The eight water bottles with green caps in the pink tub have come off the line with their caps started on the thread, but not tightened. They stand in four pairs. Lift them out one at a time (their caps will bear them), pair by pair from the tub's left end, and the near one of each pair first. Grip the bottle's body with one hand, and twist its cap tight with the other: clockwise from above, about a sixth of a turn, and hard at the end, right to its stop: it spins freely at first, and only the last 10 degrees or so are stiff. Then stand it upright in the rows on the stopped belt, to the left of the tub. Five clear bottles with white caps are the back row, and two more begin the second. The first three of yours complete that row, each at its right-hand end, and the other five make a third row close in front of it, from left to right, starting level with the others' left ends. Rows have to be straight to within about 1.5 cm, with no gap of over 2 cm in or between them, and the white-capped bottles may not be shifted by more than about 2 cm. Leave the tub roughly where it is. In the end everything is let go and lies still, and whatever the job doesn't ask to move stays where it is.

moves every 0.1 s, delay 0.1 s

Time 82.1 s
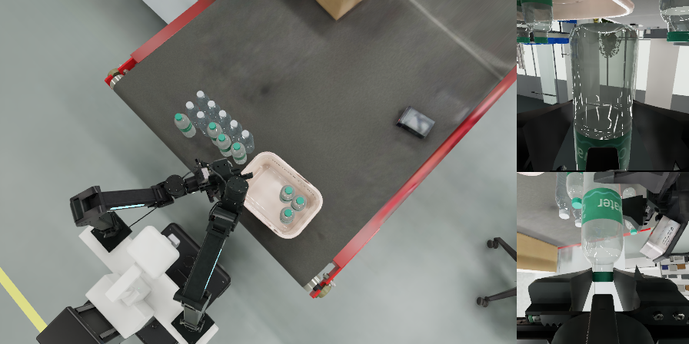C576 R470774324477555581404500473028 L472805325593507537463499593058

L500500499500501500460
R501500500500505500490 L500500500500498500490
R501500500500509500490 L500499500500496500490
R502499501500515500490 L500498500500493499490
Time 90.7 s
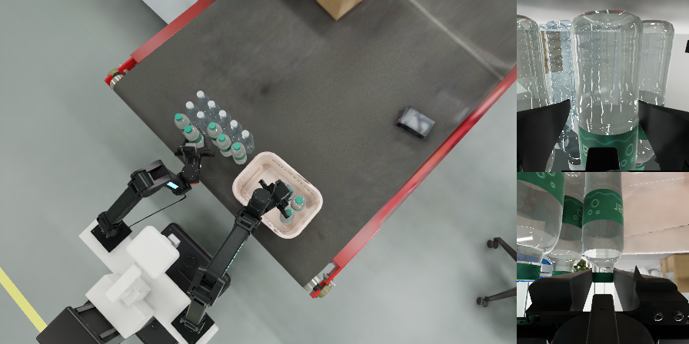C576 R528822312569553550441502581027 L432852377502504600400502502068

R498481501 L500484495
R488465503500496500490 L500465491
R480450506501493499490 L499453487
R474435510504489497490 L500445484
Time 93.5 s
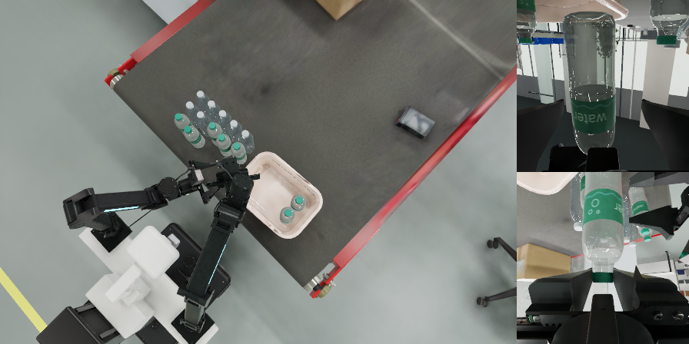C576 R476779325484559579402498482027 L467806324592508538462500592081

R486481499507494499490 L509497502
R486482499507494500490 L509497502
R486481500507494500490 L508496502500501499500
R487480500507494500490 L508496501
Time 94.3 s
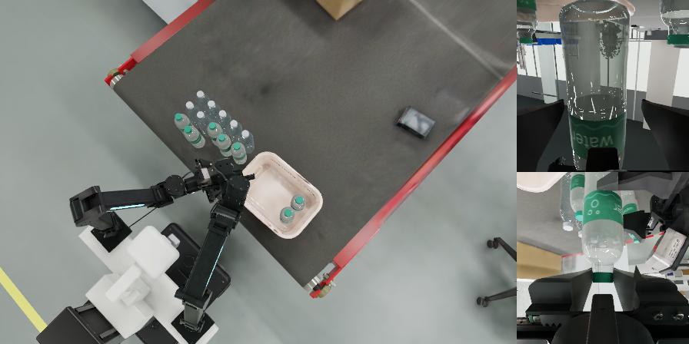C576 R472779324480559578403499476027 L472806325593508536464500593081

R494482501507497500490 L501497501
R494482502507497500490 L501497501
R495483501506498500490 L501497501
R497489501503499500490
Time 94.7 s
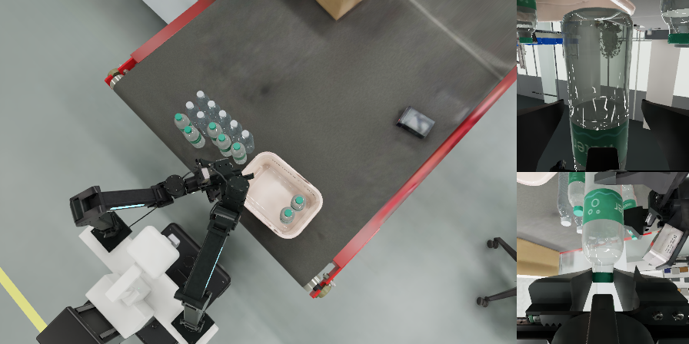C576 R471777324478557579404499474027 L472805325593508536464500593081

R499495501
hold
R500502500
R500502500
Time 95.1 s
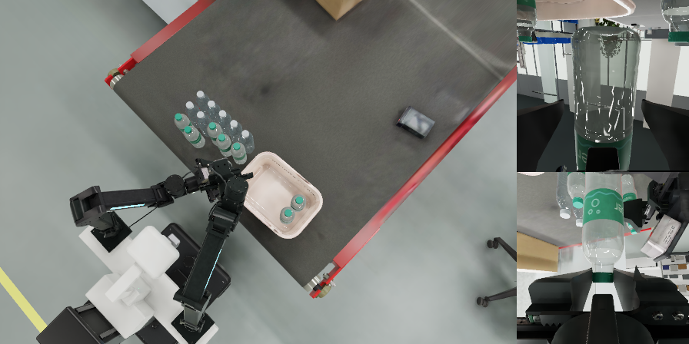C576 R470774324478555581404501473027 L472805325593507536464500593081

R500502500
hold
hold
hold
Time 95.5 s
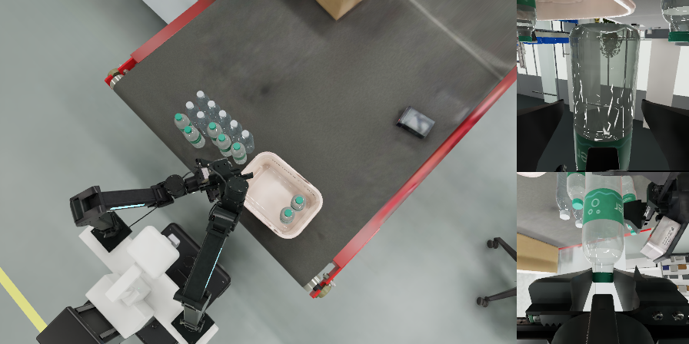C576 R470774324478555580404500473027 L472805325593507536464500593081

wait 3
L502500500500500500493
L505500500500500500493
L504500500500500500460
L502501499500501501460
L500501500500500501460
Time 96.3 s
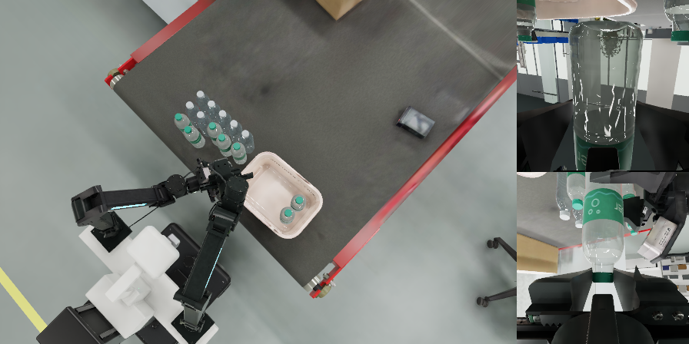C576 R470774324478555580404500473027 L473805325593507536464500593059

L500501499500500500460
L500501499500500500460
L500500499500500500460
R500500500500504500490 L500500500500498500490
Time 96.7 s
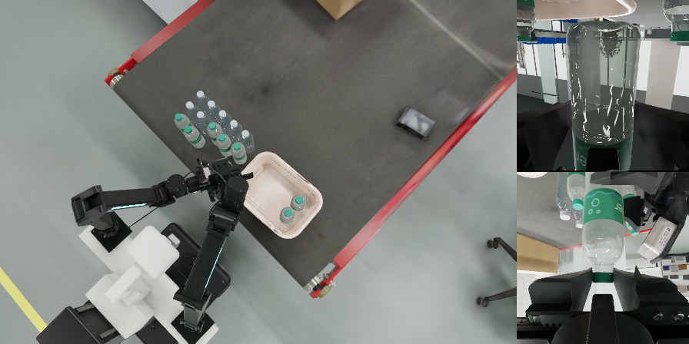C576 R470774324478555580404500473027 L473805325593507536463500593057

R500500500500508500490 L500501500500496500490
R501500500500514500490 L500500500500494500490
R501499500501518500490 L500500500500492500490
R502499501501520500490 L499500501501490500490
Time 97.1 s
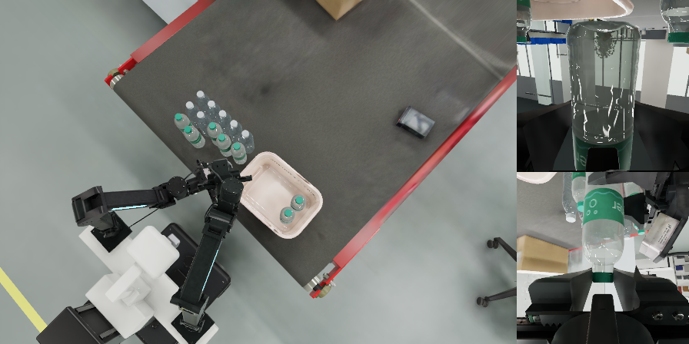C576 R470775324487555582401501485027 L473805325591508541459500591057

R503498502501521500490 L499499502501489500490
R503498501501520500490 L499498502501490500490
R504497500501521500490 L500498501500491500490
R505498500501522500490 L500499501501491500490
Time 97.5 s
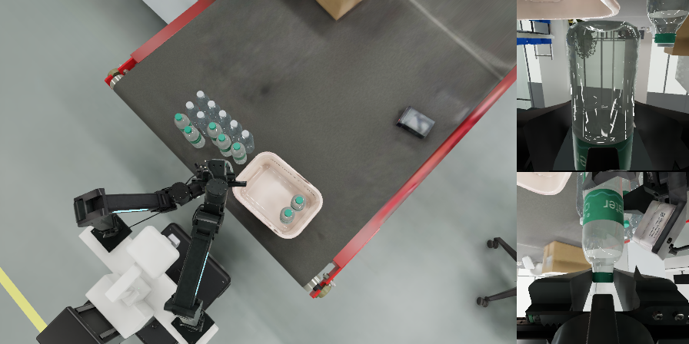C576 R470775324507556583400501508027 L473805326585508553447500585057

R505499500501523500490 L500500501501490500490
R506498499501523500490 L499499501501489501490
R507498499502523500490 L499499501501489501490
R506498499501521500490 L499500501501491501490
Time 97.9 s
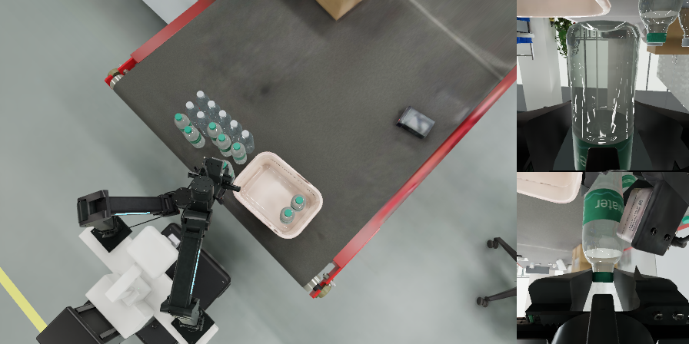C576 R470775324527556578405502532027 L473805326578507562437500578057

R506499498501521500490 L500500500501492501490
R506499498502518500490 L499500501501493501490
R505498498502515500490 L499499500501494501490
R504499499501510500517 L500499500501496501490
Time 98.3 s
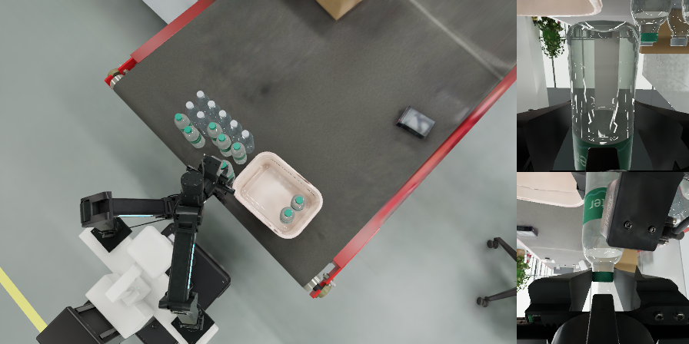C576 R470775324541556572412502548028 L472805326572507569431500572057

R504499498501507500517
R503500498501504500514
R505509495496503499500 L501490499501501497490
R505514494494503498500 L501483500502501494490
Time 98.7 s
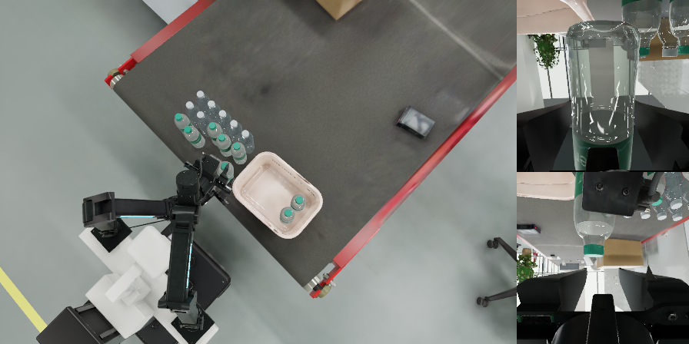C576 R469770326543551574414497552044 L472810326569512571429495570057

R506515494493503498500 L501484501502500494490
R505513495495503498500 L500489501501499496490
R498503489496502499500 L504499505500497498490
R492492484 L508507509500494499490
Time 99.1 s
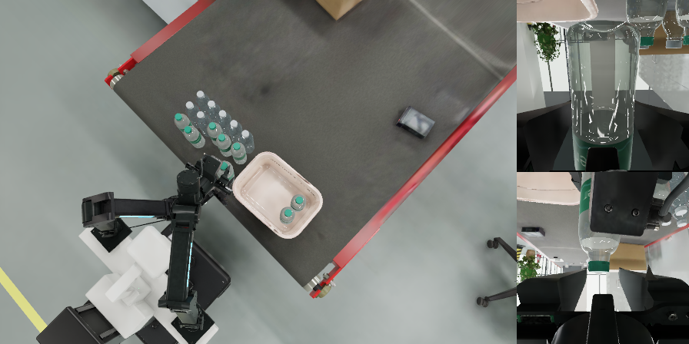C576 R470773325545554571415500553044 L472807326570508571429497571057

R505493479 L499512515500491500490
R523500478 L488514519500489500490
R525505485 L487508517500490499490
R523506487501500499500 L485509518500490500490
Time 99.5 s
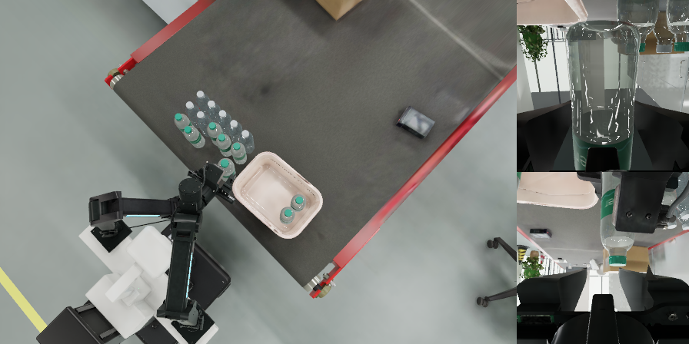C576 R474772317547555569417502555044 L472809330563507577423497564057

R524506485 L483512520499489501490
R530505482 L483514520499489501490
R530506482 L482516520499489500490
R528509483502499500500 L481516520500488500490
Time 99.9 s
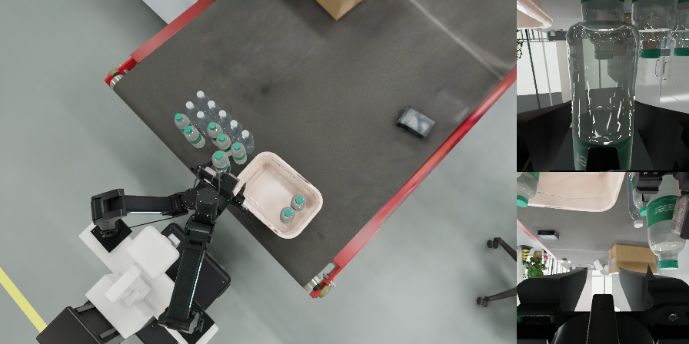C576 R485776310547555569417502556044 L466812338552507585415497553057

R528510484 L482516520500488500490
R527513485501500499500 L482518520500488501490
R525515485 L481520520499489501490
R524517485 L481521519499489501490
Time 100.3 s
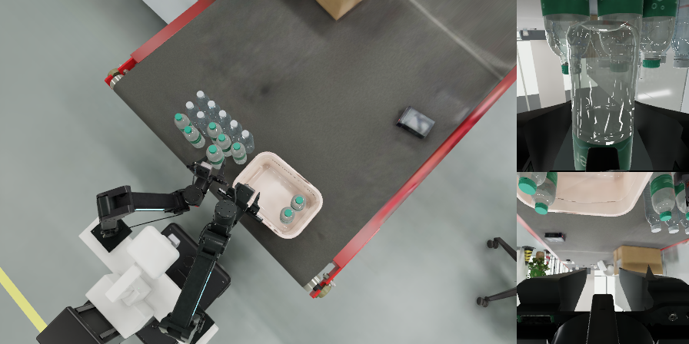C576 R495780304548555569418501557044 L461816344541506591409498542057

R523519486 L482524518499489501490
R522521488502499499500 L483527517499489501490
R521521489 L484527516499490501490
R521521489 L485527515500490500490
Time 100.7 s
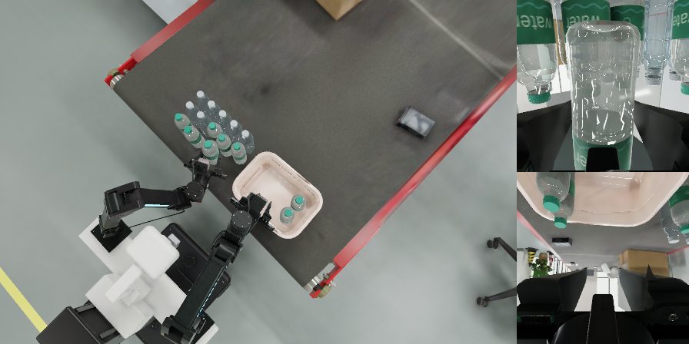C576 R506791297549555568418501558044 L454825352527507596404497528057

R521521488503499498500 L487528515500490500490
R520522489 L487529513500491500490
R520522489 L487530513499492501490
R519520490 L487528511499492501490
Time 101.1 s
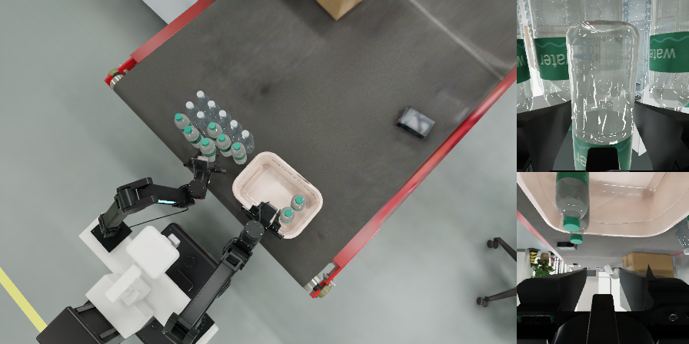C576 R514801292550554568419501558044 L449834357517506598401498517057

R516519491 L489525510499493501490
R513514494 L490521507499494501490
R510511496 L491518506499495501490
R508509496 L492516505499496501490
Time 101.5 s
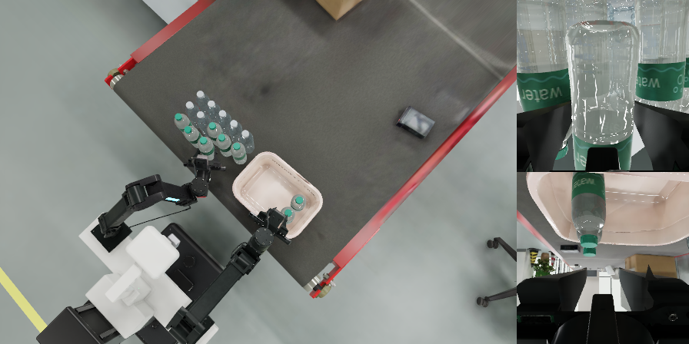C576 R520808288550553569419501558044 L446841360509506599400498510057

R506507497501500499500 L493515504499497501490
R505505498 L493513503499497502490
R505505498 L494512503499497502490
R505505497 L494512503499497502490
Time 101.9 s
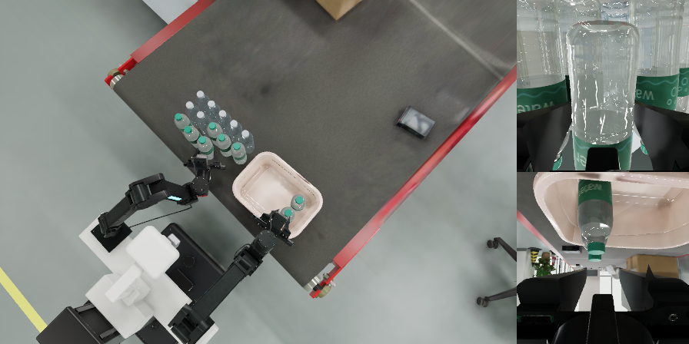C576 R522811287550553569419501558044 L445844362507506600400499507057

R504506497 L494513502499497502490
R504505498 L493513502499497502490
R503504499 L494511502499498502490
L495508501499498502490
